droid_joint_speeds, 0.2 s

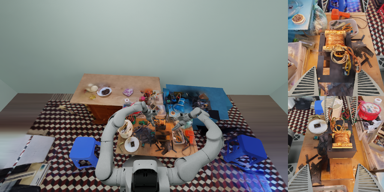R joints 71 -62 -156 -73 59 16 66, 501 -321 299, 4 57 -82, 100 -9 -2, 119. L joints -57 4 133 -64 -82 18 -47, 545 -132 279, -5 -46 -89, -100 9 1, 98. Camera -69 18 1460, 65 -2 -76, -1 -100 2

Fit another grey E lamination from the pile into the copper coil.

[0.00, 0.00, 0.00, 0.00, 0.00, 0.00, 0.00, 0.00, 0.01, -0.04, -0.02, 0.04, -0.01, 0.02, 0.00, 0.21]
